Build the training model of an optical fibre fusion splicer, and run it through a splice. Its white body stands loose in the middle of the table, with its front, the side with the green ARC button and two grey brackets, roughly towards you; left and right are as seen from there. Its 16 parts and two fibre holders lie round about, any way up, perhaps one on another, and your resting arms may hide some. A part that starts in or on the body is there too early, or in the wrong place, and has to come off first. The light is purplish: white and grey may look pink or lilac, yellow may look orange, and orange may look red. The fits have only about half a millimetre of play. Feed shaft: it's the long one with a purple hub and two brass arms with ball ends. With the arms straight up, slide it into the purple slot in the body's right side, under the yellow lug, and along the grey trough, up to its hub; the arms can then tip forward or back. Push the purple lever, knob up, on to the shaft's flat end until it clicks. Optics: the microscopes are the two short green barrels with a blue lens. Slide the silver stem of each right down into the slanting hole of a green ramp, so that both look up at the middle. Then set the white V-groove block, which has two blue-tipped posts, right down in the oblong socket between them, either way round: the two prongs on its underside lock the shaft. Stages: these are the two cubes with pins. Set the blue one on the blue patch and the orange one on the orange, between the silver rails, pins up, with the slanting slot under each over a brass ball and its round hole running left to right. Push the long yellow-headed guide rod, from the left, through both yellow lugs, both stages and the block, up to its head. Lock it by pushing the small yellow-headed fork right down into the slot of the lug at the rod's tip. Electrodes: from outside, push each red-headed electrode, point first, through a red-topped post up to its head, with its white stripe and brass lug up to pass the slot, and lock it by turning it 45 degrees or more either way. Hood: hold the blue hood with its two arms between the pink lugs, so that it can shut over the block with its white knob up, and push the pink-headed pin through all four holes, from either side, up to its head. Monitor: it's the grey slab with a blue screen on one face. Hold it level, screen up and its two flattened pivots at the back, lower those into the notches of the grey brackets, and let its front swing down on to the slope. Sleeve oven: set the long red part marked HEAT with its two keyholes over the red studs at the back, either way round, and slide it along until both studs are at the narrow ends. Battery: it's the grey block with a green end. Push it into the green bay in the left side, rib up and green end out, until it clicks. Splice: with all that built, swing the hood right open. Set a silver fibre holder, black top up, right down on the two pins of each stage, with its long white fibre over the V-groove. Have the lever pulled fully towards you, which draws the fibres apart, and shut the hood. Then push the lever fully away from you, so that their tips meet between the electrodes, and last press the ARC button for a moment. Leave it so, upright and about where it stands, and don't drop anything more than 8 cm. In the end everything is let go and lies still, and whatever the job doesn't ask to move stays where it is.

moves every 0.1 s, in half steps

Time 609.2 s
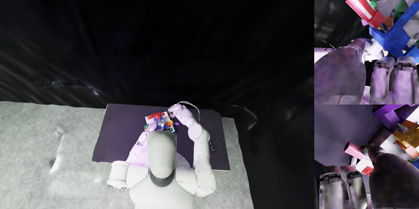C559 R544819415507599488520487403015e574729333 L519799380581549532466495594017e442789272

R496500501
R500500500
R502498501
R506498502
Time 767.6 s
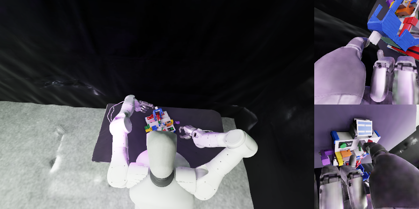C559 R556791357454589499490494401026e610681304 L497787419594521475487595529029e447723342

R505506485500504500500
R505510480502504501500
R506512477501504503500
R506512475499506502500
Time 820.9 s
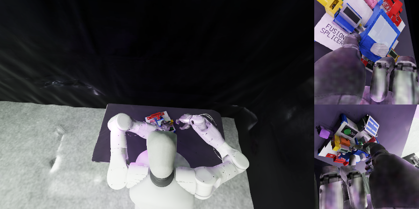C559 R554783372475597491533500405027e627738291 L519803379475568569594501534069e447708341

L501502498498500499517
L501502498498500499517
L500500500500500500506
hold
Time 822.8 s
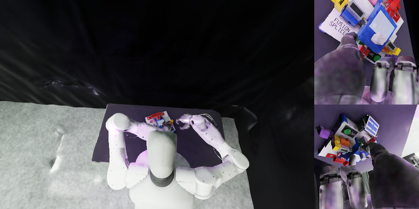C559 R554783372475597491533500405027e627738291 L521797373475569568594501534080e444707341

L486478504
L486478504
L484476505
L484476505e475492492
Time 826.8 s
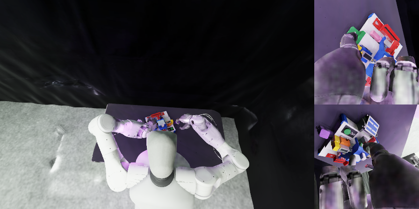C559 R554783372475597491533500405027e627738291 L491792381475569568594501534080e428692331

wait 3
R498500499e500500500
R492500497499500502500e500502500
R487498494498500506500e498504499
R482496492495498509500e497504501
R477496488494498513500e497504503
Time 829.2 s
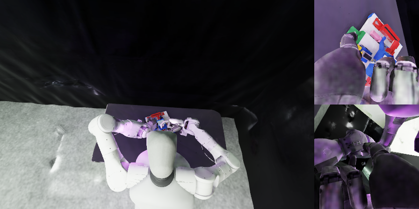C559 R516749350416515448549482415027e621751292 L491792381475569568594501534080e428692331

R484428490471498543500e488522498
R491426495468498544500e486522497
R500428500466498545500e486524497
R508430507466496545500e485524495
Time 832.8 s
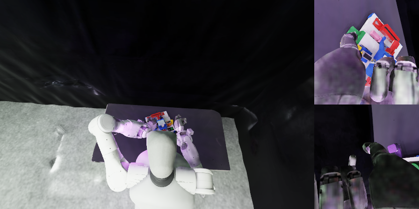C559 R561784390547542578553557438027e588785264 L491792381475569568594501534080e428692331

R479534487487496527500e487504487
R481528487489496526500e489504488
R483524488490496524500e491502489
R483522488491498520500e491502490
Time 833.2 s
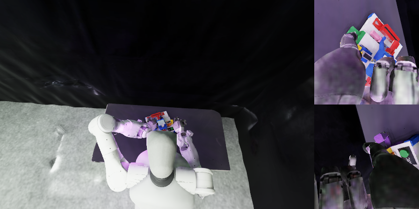C559 R556790387535556575544561434027e586786262 L491792381475569568594501534080e428692331

R484518490492498518500e492502491
R488514492494498517500e494502492
R490512492495498513500e494502492
R492508493497500509500e496502494
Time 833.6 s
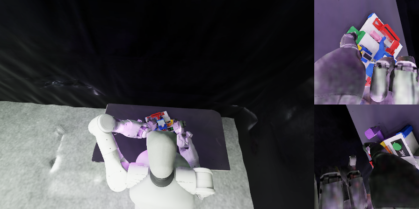C559 R554793385528563573538562432027e585786260 L491792381475569568594501534080e428692331

R493506496497500508500e497500497
R496504499e498500499
Re498500499
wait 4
R500500500500500500508
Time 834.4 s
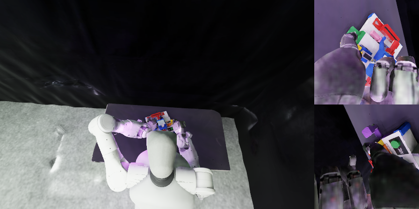C559 R553793385526564572536563431029e584786260 L491792381475569568594501534080e428692331

R500500500500500500508
hold
hold
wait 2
R500508500
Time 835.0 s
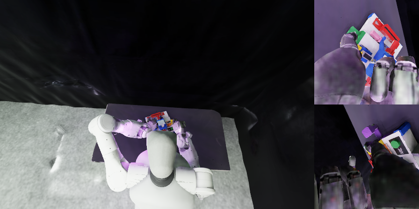C559 R553794385526564572536563431034e584786260 L491792381475569568594501534080e428692331

R500514500
R500516500e462508487
R500514500e451510483
R499514497
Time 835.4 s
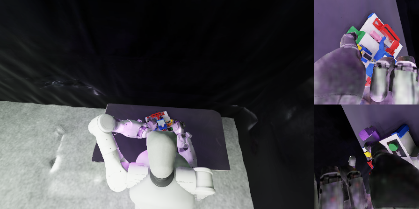C559 R553797385526564572536563431034e578788257 L491792381475569568594501534080e428692331

R500512500
R500510500e475504494
R500508500e471504492
R498510499
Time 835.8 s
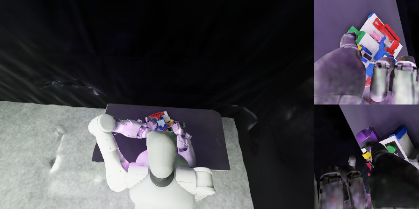C559 R553799385526564572536563431034e575788256 L491792381475569568594501534080e428692331

R500508500
R500508500
R500508500
R500506500
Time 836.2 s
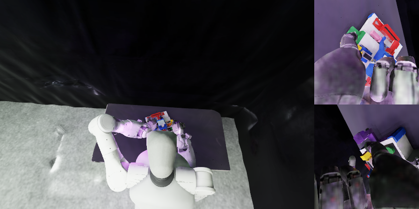C559 R553801385526564572536563431034e574788256 L491792381475569568594501534080e428692331

R500506500e486502497
R500506500e486502497
R498508499
R500508500
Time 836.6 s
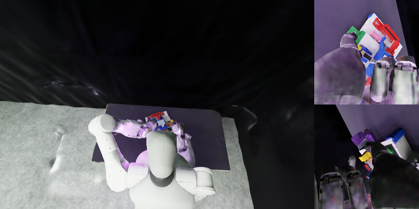C559 R553802385526564572536563431034e573788256 L491792381475569568594501534080e428692331

R500506500
R500506500
hold
hold
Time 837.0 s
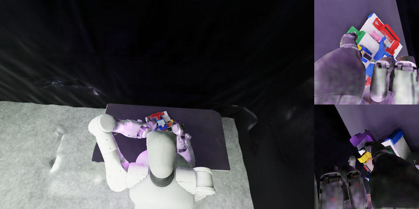C559 R553803385526564572536563431034e573788256 L491792381475569568594501534080e428692331

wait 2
R504506508497494501500
R509514516495488502500
R514514520495486502500
R511510517496490501500
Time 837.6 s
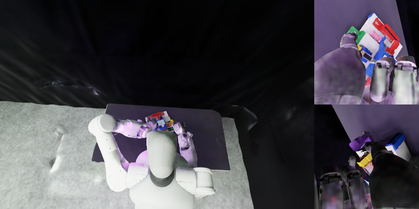C559 R555806388519567572540561432034e575788259 L491792381475569568594501534080e428692331

R506512519e480504516
R503514522e471504518
R501510517
R498498518496500492500
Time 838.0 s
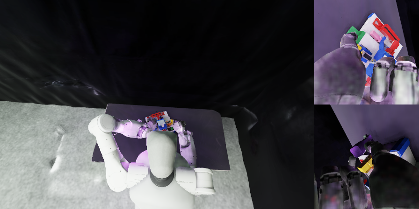C559 R556808392519568571542560432034e573789263 L491792381475569568594501534080e428692331

R493490521492500487500
R492490516493500489500
R494490519492500487500
R490490522491498482500
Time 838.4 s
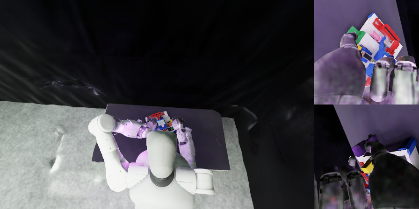C559 R554807395526569567547552429034e573788269 L491792381475569568594501534080e428692331

R492490518493498485500
R494494517492500487500
R494496517492500487500e524490536
R492496516494498487500e531488534
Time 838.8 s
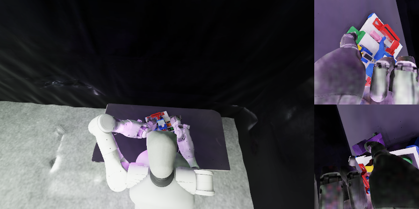C559 R552805399533570563554541426034e575787277 L491792381475569568594501534080e428692331

R497496516496500488500
R495498513495500490500
R494500511494498492500
R496500511496498492500e519490524
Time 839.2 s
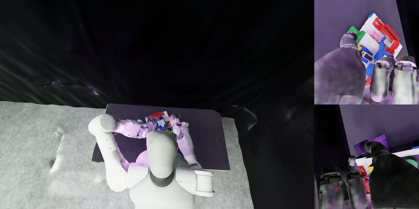C559 R551805402538570561557534426034e576785282 L491792381475569568594501534080e428692331

R497500509496500492500e521488524
R501500509496500492500
R497500508498498495500
R498500506
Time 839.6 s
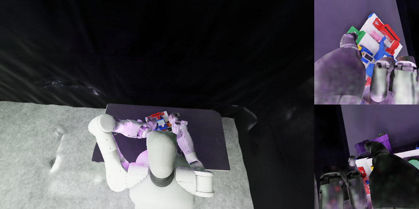C559 R550805404540569560559530425034e579784286 L491792381475569568594501534080e428692331

R498500506497500497500
R498502506496500494500e513490517
R498502506498500495500e515490518
R499500508498500495500
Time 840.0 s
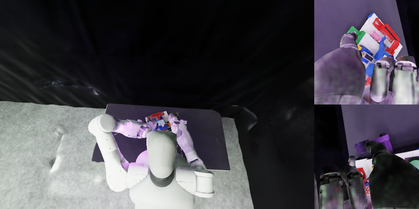C559 R550806405543569559560527425034e580782289 L491792381475569568594501534080e428692331

R497500508498498495500
hold
R499502504499500497500
R498502506498500495500
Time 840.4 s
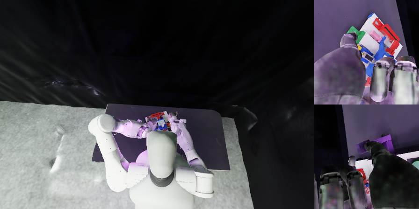C559 R549806406544568558562524425034e580782291 L491792381475569568594501534080e428692331

R498502506498498495500
R498502506498498495500e509490516
R498502506e511490517
hold
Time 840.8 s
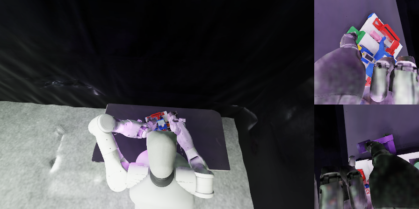C559 R549806408545568558563521425034e581780293 L491792381475569568594501534080e428692331

hold
hold
hold
R499494491
R496486480
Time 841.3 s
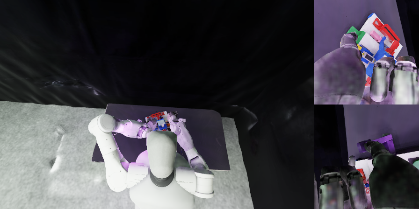C559 R549806407546568558563521425034e582780293 L491792381475569568594501534080e428692331

R497490484
R496492486
R494486481
R493484478
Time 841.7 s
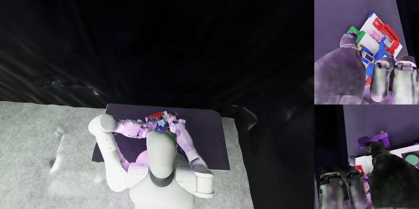C559 R548803403545568558563521425034e583781291 L491792381475569568594501534080e428692331

R492484480e519494500
R495492490e515492505
hold
hold
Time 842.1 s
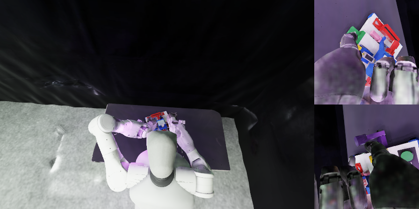C559 R547801401545568558563521425034e585780290 L491792381475569568594501534080e427692331

hold
L489498502
L477496505
L474494508
L474494508
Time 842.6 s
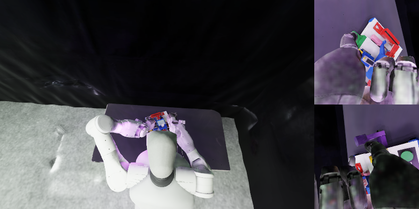C559 R547801401545568558563521425034e585780290 L488792382475569568594501534080e425691329

L475496506
L475496506e503482491
L477496505e507478492
L488494504
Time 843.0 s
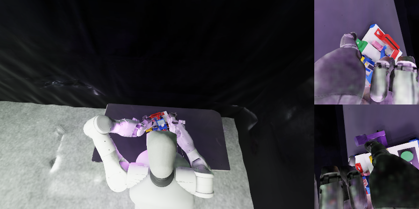C559 R547801401546568558563521425034e585780290 L482791383475569568594501534080e424688327

L488496504
L485498506
L485498506
L486496504e510484497
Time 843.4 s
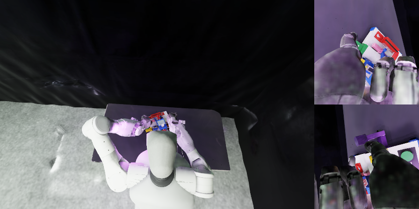C559 R547801401546568558563521425034e585780290 L479790384475569568594501534080e423687326

L487496502e514482496
L489498502
L490498503
L492498504
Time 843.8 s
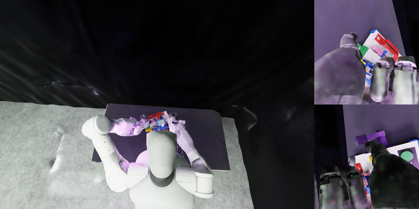C559 R547801401546568558563521425034e585780290 L477790385475569568594501534080e424685325

L492498504
L491498501e509490499
L491498501e513488500
L495498502
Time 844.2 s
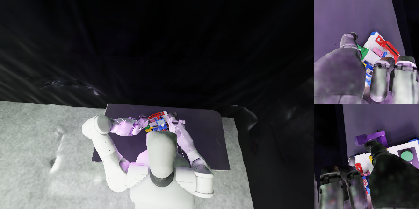C559 R547801401546568558563521425034e585780290 L475790385475569568594501534080e425683324

L493498502
L493498502
L493498502
L493498502
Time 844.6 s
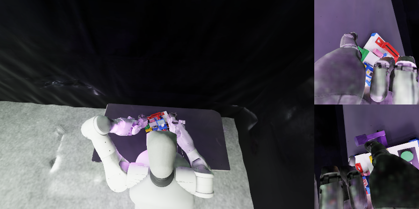C559 R547801401546568558563521425034e585780290 L473789386475569568594501534080e425683324

L493498502
L492498504e511492499
L493500502e513490500
hold
